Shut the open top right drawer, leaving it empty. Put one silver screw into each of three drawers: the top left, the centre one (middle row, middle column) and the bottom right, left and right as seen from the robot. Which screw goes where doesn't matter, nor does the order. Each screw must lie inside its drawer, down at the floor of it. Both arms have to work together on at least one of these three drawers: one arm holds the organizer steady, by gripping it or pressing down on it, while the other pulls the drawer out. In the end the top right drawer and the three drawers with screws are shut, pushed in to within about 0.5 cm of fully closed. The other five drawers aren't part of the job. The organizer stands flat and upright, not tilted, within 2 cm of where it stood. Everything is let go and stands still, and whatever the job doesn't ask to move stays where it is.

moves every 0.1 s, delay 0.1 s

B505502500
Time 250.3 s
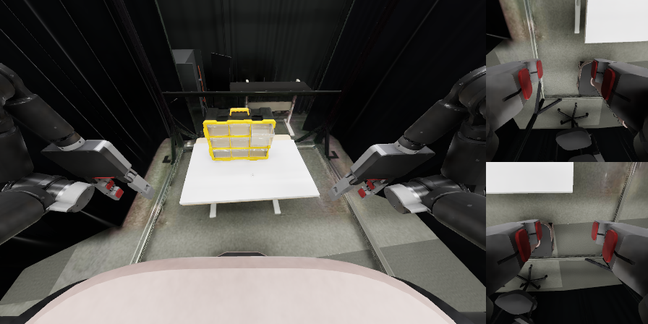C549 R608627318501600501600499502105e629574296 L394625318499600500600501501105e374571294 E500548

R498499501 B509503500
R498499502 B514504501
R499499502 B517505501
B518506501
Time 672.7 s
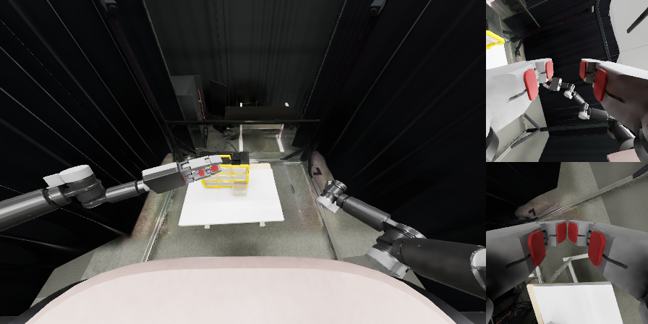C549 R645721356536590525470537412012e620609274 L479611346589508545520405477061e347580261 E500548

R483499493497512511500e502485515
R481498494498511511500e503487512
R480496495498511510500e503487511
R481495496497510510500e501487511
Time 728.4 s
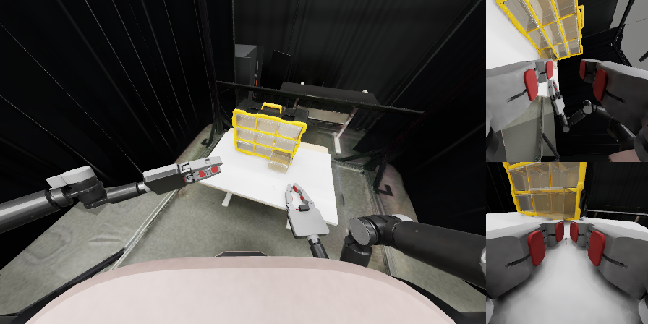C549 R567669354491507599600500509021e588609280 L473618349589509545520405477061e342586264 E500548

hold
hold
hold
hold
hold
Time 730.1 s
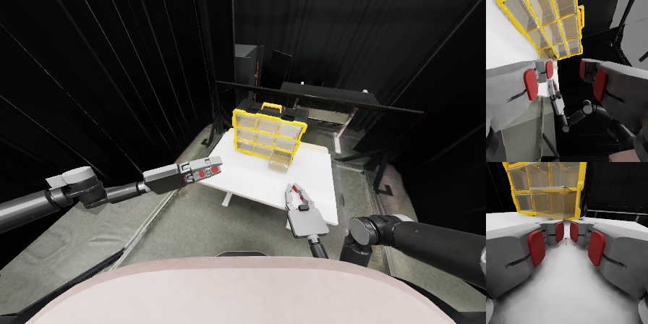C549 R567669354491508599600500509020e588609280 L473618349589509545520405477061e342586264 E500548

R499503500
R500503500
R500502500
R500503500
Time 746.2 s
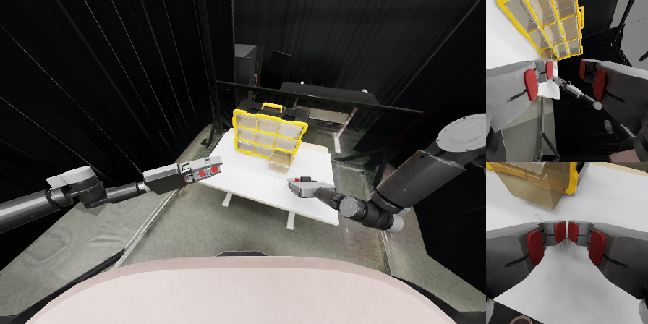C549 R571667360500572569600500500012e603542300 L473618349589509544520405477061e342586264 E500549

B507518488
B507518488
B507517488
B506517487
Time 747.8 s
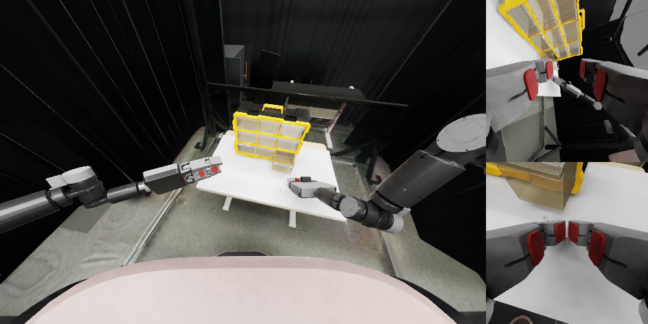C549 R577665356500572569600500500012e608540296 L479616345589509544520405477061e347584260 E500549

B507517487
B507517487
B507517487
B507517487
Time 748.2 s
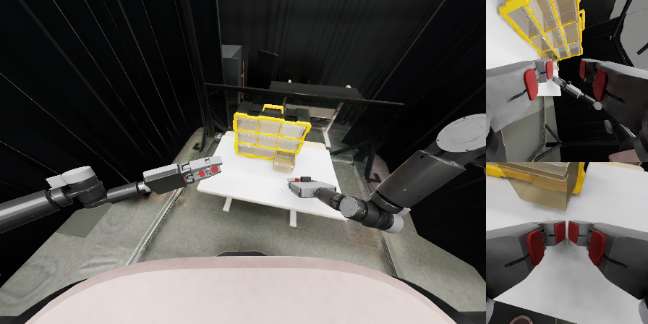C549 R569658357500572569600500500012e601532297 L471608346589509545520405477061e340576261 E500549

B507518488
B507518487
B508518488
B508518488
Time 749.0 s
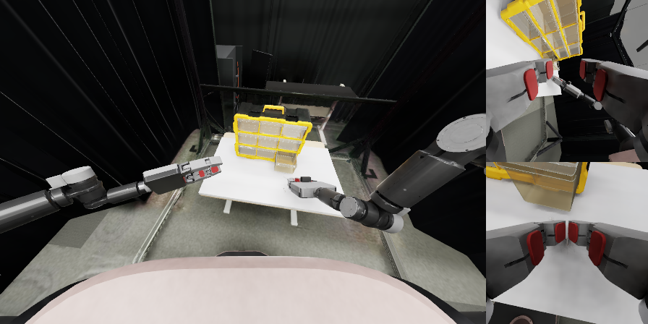C549 R576667358501572569600500499012e607542298 L478618347589509544520405477061e346586264 E500549

B507517488
B507517488
B507518488
B507518488
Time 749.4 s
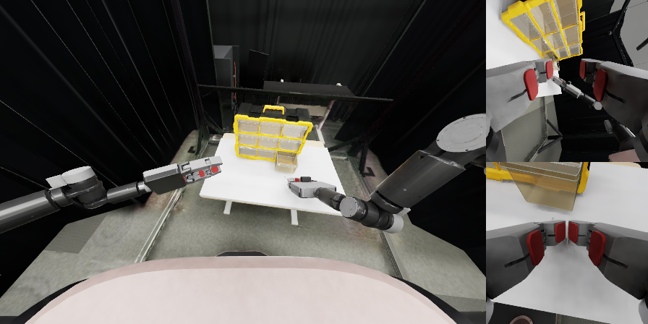C549 R574664356500572569600500500012e605539295 L476615344589509545521405477061e344583258 E500549

B508518487
B508518487
B508518487
B507518487
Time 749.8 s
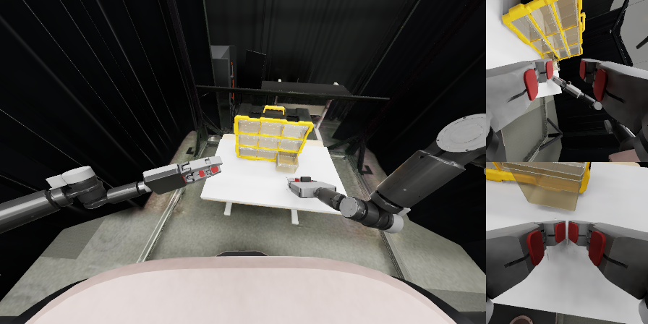C549 R572666357500572569600500499012e603540296 L473616346589509544520405477061e341584262 E500549

B507517487
B507517488
B507517488
B507518488
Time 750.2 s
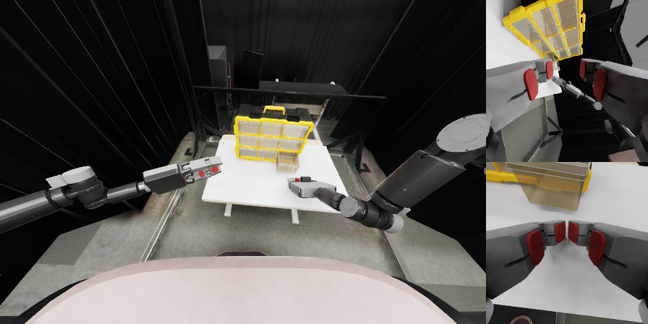C549 R577664362499572569600500501012e609539302 L479614350589509546521405478061e349582263 E500549

B507518487
B507518487
B507518487
B507518487
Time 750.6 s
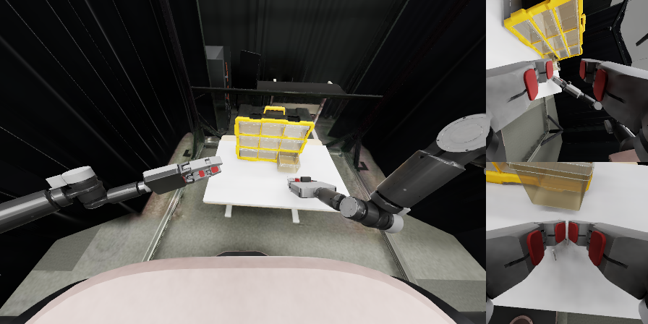C549 R573662359500572569600500500012e605537299 L475613347589509545521405477061e344581261 E500549

B507518487
B508518488
B508517488
B508517488
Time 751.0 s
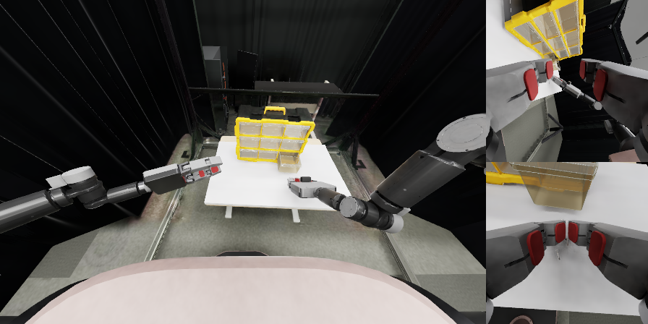C548 R573662354500572569600500499012e604537293 L474613343589509544520405477061e342581259 E500549

B507517488
B507518487
B507518487
B507518487
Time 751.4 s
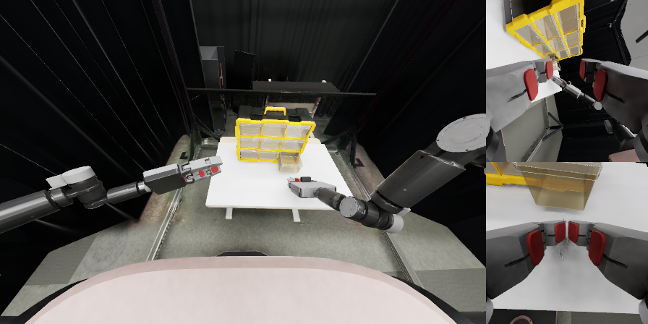C548 R574663359500572569600500501012e606537299 L476613347589509545521405478061e345581261 E500549

B507518488
B507518488
B507518488
B507518487
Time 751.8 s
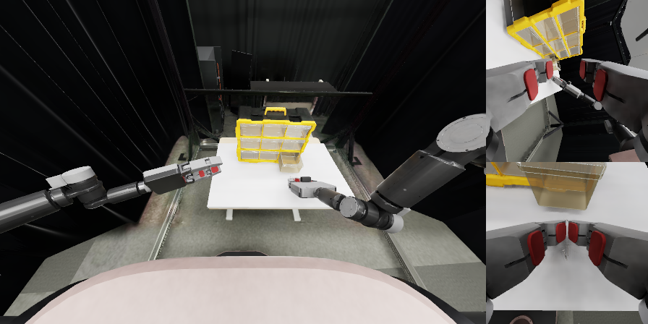C549 R573666356500572569600500500012e605540296 L475616344589509545521405477061e344584259 E500549

B507518487
B507517487
B507517487
B505513491
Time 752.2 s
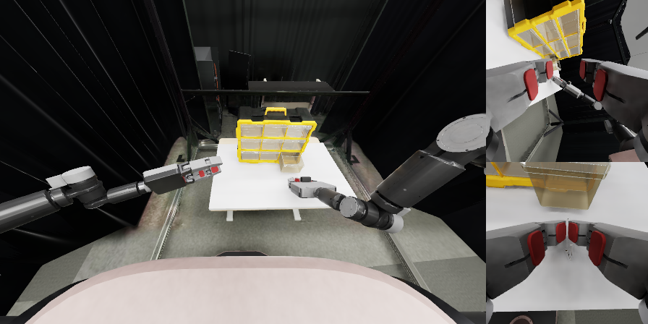C549 R573664358500572569600500500012e605538298 L475614346589509545520405477061e344582260 E500549

B504508494
hold
hold
hold
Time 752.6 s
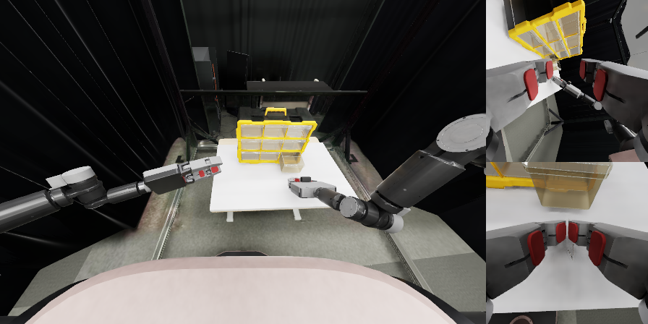C548 R575664359499572569600500501012e607539299 L477615346589509546521405478061e346583259 E500549

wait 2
R500500500
R500500501501499500500
R501500502504499500500
R501500501505500500500
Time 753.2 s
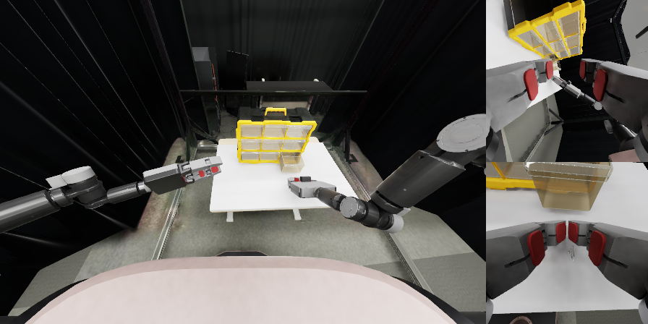C548 R575664360499571570600500502012e607540299 L477615346588509546521405478061e346583259 E500549

R500500500507499501500
R500499501509498501500
R501501500509499500505
R501501500509499500505
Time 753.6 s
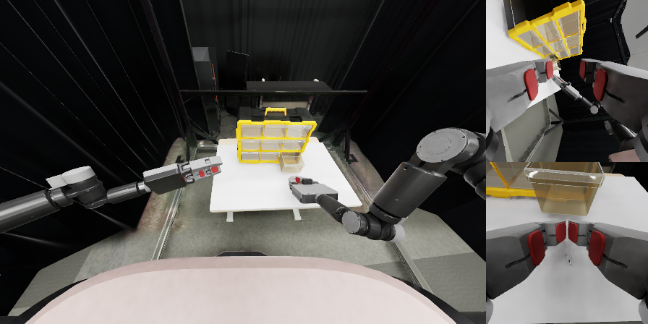C548 R576663361497562578600500503014e605549301 L477615346588509546521405478061e346583259 E500549

R500502499509498501500
R500502498510498501500
R501502498510499500500
R501502497510499500500
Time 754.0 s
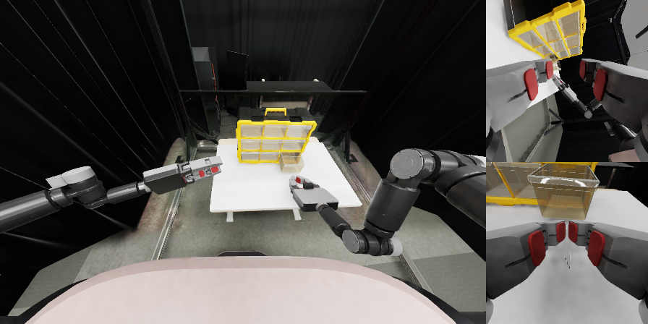C548 R576662361495550587600501505016e602562301 L477615346588509546521405478061e346583259 E500548

R500502495510498501500
R501503494510498501500
R501503494510499500506
R501504493509499500505
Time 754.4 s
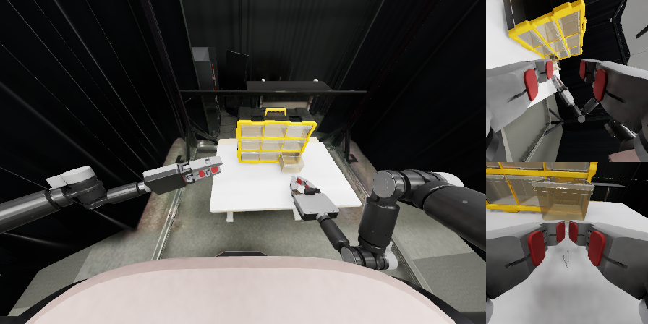C548 R577662360493535593600501507018e600578298 L477615346588509546521405478061e346583259 E500548

R501504495505499500500
R501503496504499500500
R500501496505499501500
R500502495505499501500
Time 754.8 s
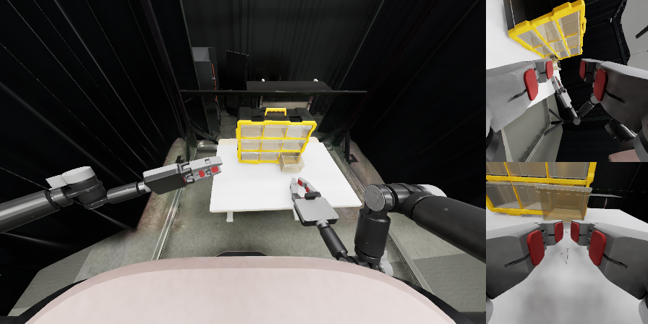C548 R577663358491526596600500509022e599588294 L477615346588509546521405478061e346583259 E500548

R501502496505500500500
R500502497
R500502497502500500500
R501501498503499500500
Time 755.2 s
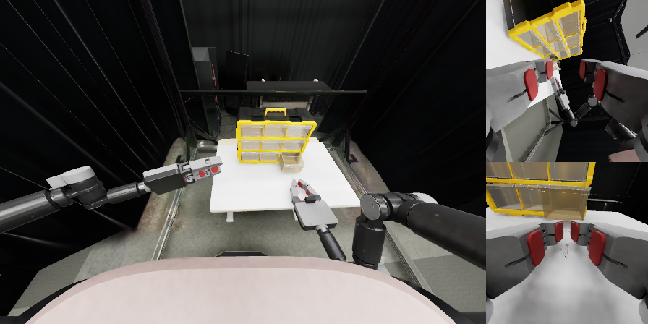C548 R577663357491521597600500509021e598594291 L477615346588509546521405478061e346583259 E500548

R501502497503499500500
R500501497503500501500
R500501497
R501501497502500500500
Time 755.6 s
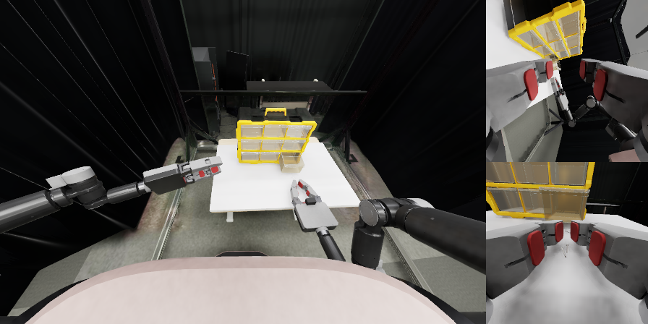C548 R578663356490516598599500510021e598597288 L477615346588509546521405478061e346583259 E500548

hold
R500502498502499500500
R500501498503499500500
R500501498503500500500
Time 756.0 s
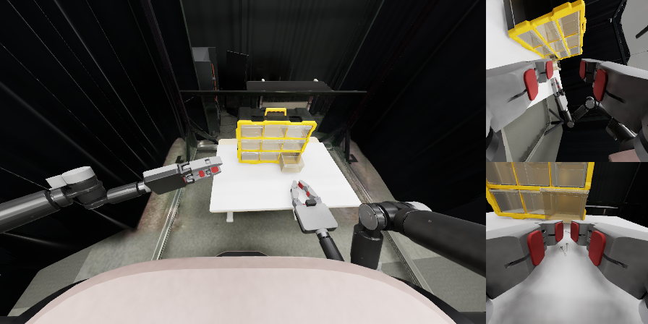C548 R578664355489513599599500511021e598600286 L477615346588509546521405478061e346583259 E500548

R500501498503500500500
R500501498
R500501498
R501501499501500501500
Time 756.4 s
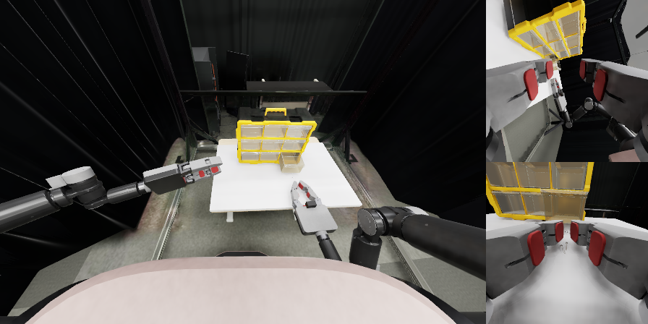C548 R578664355489510599599500511021e598603284 L477615346588509546521405478061e346583259 E500548

R501501499
hold
hold
hold
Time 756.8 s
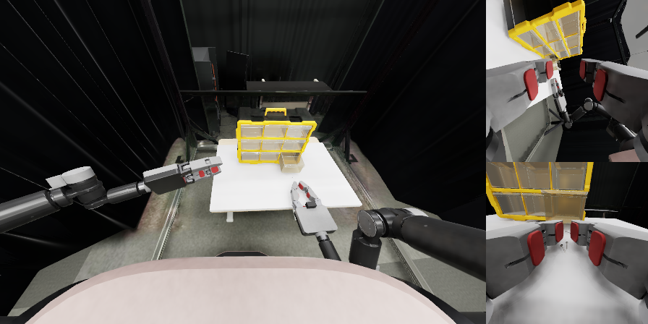C548 R578664354489509599599500511022e598603283 L477615346588509546521405478061e346583259 E500548

hold
hold
hold
hold
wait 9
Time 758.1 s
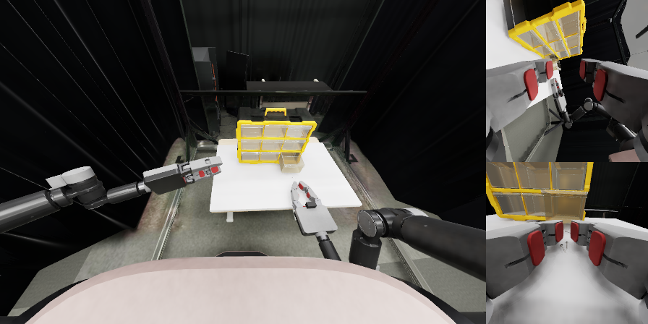C548 R578664354489509599599500511021e598603283 L477615346588509546521405478061e346583259 E500548

hold
hold
hold
hold
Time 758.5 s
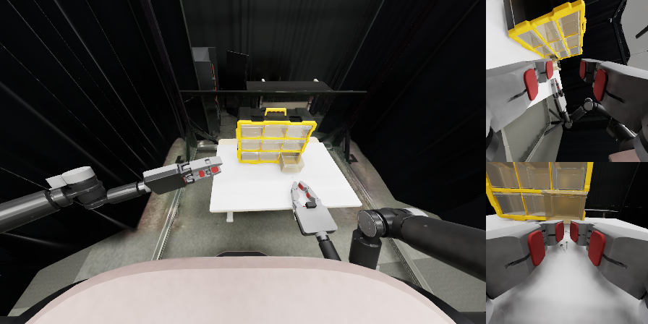C548 R578664354489509599599500511021e598603283 L477615346588509546521405478061e346583259 E500548

hold
hold
hold
hold
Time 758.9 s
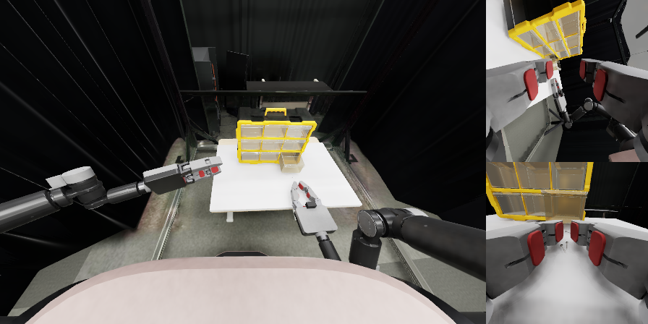C548 R578664354489509599599500511021e598603283 L477615346588509546521405478061e346583259 E500548

hold
hold
hold
hold
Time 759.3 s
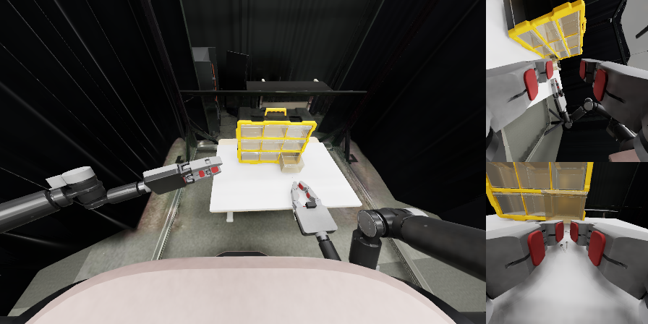C548 R578664354489509599599500511021e598603283 L477615346588509546521405478061e346583259 E500548

hold
hold
hold
hold
hold
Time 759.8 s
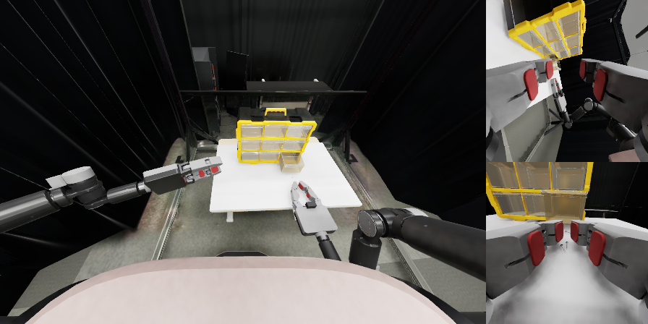C548 R578664354489509599599500511021e598603283 L477615346588509546521405478061e346583259 E500548

hold
hold
hold
hold
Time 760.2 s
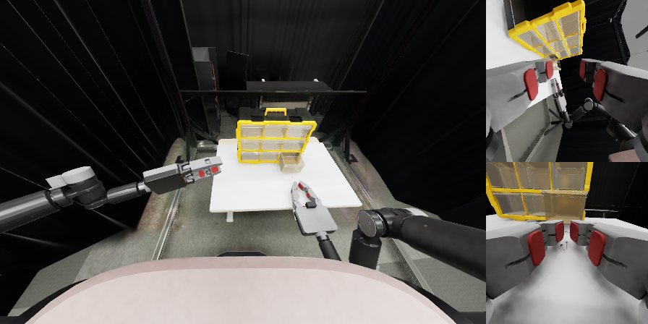C548 R578664354489509599599500511021e598603283 L477615346588509546521405478061e346583259 E500548

hold
hold
hold
hold
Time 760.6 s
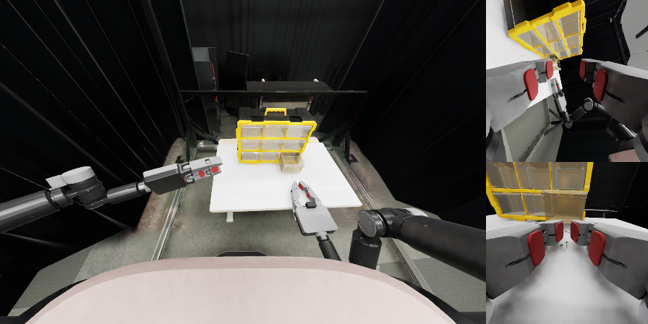C548 R578664354489509599599500511022e598603283 L477615346588509546521405478061e346583259 E500548

hold
hold
hold
hold
